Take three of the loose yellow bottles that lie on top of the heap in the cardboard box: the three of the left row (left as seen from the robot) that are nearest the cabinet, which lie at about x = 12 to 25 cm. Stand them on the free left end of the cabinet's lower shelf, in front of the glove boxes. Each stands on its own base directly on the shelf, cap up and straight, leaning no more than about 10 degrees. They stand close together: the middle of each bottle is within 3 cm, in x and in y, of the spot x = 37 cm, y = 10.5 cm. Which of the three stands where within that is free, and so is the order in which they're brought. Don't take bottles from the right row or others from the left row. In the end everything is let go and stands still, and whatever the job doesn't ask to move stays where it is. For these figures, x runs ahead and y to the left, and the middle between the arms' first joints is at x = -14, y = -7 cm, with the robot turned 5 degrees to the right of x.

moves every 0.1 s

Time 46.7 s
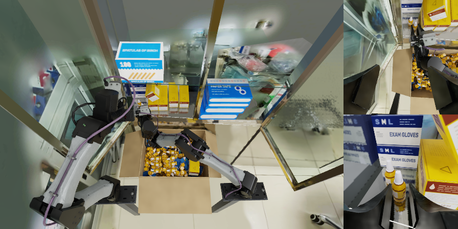C556 R460720412478482596598500522029 L448660363498556583600502502087

R499458476503500505500
R500453470502499504500
R502452465501498503500
R507453460499497499500
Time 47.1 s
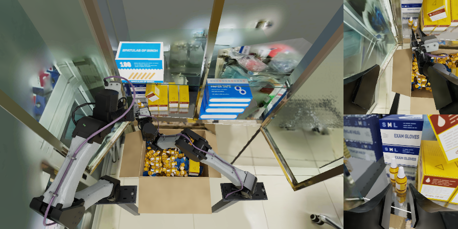C556 R460717405475484595597498525029 L448660363498556583600502502087

R509453457497496497500
R512462457495494493512
R513473457492492490512
R513491462490489485508
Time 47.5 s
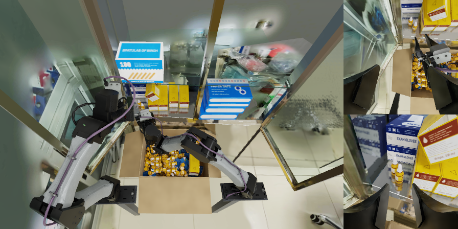C556 R465709394468492594595491531040 L448660363498556583600502502087

R512507466488487482500
R511517469486486480500
R512522470485485479500
R513522471485485479500
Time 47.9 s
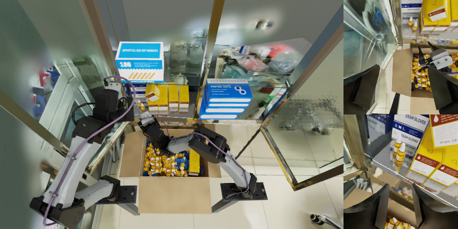C556 R469716386457511589587478545040 L448660363498556583600502502087

R515520472486485479500
R515520474486485479500
R516522475486486479500
R518523478485486478500
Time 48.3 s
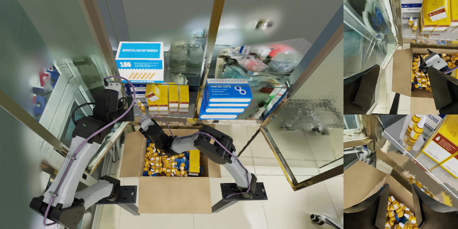C556 R471724379448533579574470561040 L448660363498556583600502502087

R520524481486486477500
R520523483486486477500
R518519485487485478500
R512515488488485479500
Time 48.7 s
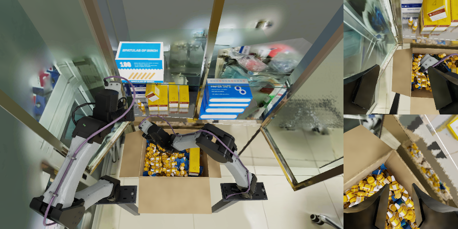C556 R476736375448556565558467574040 L448660363498556583600502502087

R506510492489485480500
R503513496489484480500
R506525496487484477500
R511539495485484474500
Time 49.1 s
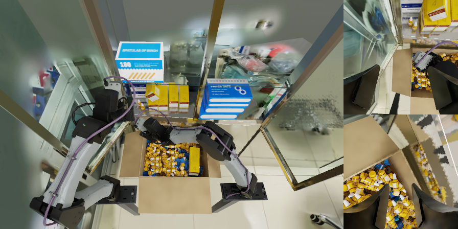C556 R472737376448568552543467584040 L448660363498556583600502502087

R514546493484484472500
R517547493484484472500
R518545494484485474500
R519534492487489479500
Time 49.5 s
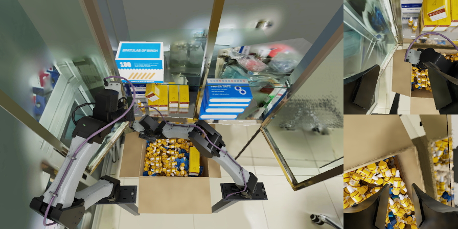C556 R472749378458583536525472593040 L448660363498556583600502502087

R523530493489492483500
R523526493491494485500
R519523496493496488500
R518521498494497489500
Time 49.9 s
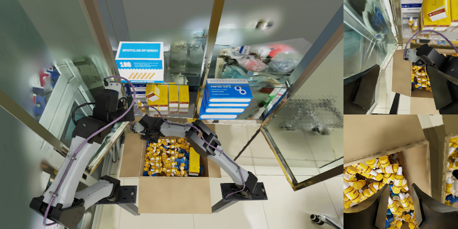C556 R475756378465589529519477595040 L448660363498556583600502502087

R518518496494497490500
R515514497495497492500
R514512497496498493500
R514511497496498493500
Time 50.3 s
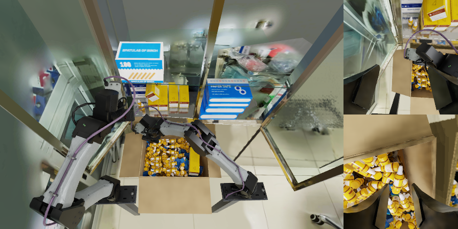C556 R477760379468591526518479596040 L448660363498556583600502502087

R514512498496498493500
R514513498496498493500
R513511497496498493500
R513508496497498493500
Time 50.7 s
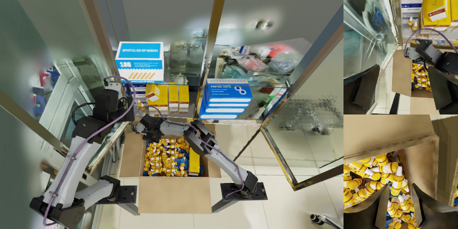C556 R477762380469592524518481596040 L448660363498556583600502502087

R511506494498498494500
R511504494498498495500
R510504495498498495500
R510504494498498495500
R510504495498498495500
R511504495498498495500
R510504495498498495500
R511504495498498495500
R511504495498498495500
R511504495498498495500
R511504495498498495500
R511504495498498495500
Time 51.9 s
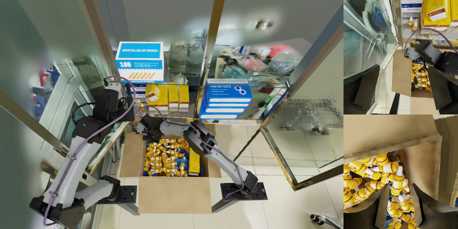C556 R478763380470593523518482597040 L448660363498556583600502502087

R510504495498498495500
R508503496499499496500
R506502497499499497500
R504502498
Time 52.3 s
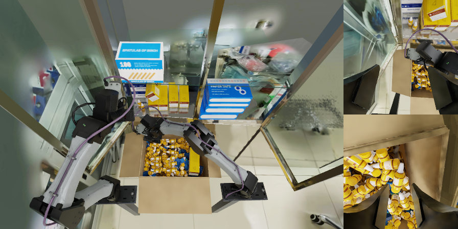C556 R479763379472593522516482597040 L448660363498556583600502502087

R504502498
R503501499
R503501499
R502501499
R502501499
R502501499
R502501499
R502501499
R503504499
R504507499
R505508499499500498500
R506511499499500497500
R507514499499500497500
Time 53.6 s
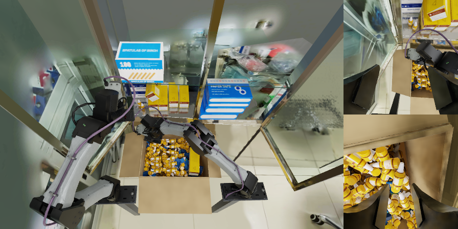C556 R480764379473594521515483597040 L448660363498556583600502502087

R506512499499500497500
R505510499
R505509500500500498500
R504508501
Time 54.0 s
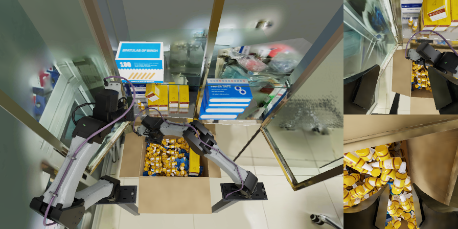C556 R481767378474595520515483597040 L448660363498556583600502502087

R505511501500500498500
R505513501499500497500
R504512501
R502510502
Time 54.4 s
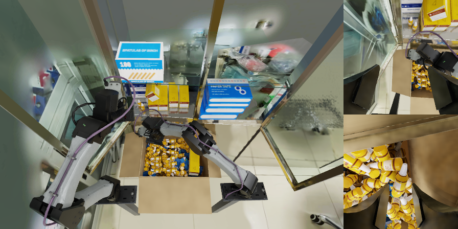C556 R482770378476595519515484598040 L448660363498556583600502502087

R501508502
R500506503
R500507503
R501508502500500499500
